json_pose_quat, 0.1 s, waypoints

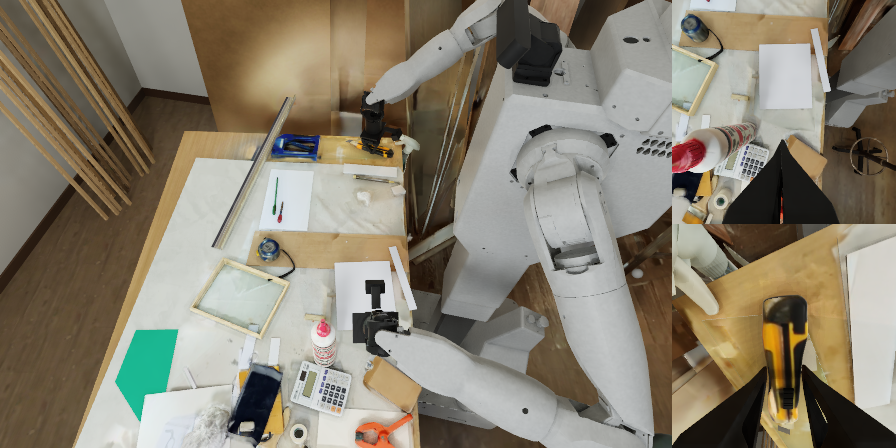R 410 -447 17, -9 2 -100, 19 98 1, 41. L 297 332 209, 12 -47 -88, -97 -24 -1, 0. Camera 293 750 1195, 12 -57 -82, -98 -22 0
{"right": {"position": [0.410, -0.447, 0.017], "rotation": [0.045, -0.094, -0.995, -0.007], "gripper": 0.041}, "left": {"position": [0.297, 0.332, 0.209], "rotation": [0.151, 0.762, -0.598, 0.198], "gripper": 0.000}}

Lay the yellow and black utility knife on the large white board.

{"right": {"position": [0.412, -0.448, 0.027], "rotation": [0.047, -0.103, -0.993, -0.006], "gripper": 0.015}, "left": {"rotation": [0.156, 0.760, -0.600, 0.195]}}
